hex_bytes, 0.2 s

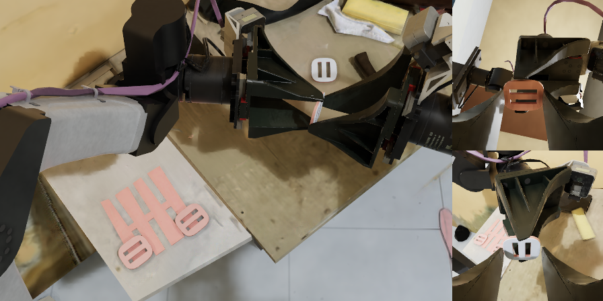R 65 523 279, -92 0 39, 37 28 89, 42. L 46 529 291, 99 11 -5, 12 -96 27, 41. Camera 708, -8 91 41, 100 9 0

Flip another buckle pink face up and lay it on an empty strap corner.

80080080080080080060A80080080080080080097A
